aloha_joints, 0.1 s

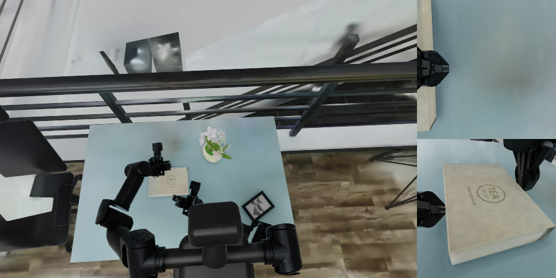R joints -1 -3 58 -84 -78 8 -35, 272 197 34, 40 59 -70, -14 -72 -69, 0. L joints -27 37 -37 -78 90 56 36, 458 229 42, 28 -17 -94, 1 -98 18, 0. Camera 56 7 1416, 37 -2 -93, -7 -100 -1
[-0.464, 0.654, -0.649, -1.359, 1.571, 0.984, 0.624, 0.00, -0.024, -0.058, 1.011, -1.469, -1.364, 0.139, -0.610, 0.00]

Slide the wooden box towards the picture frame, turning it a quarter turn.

[-0.379, 0.712, -0.586, -1.392, 1.683, 0.985, 0.619, 0.00, -0.004, -0.129, 0.983, -1.544, -1.442, 0.193, -0.643, 0.00]
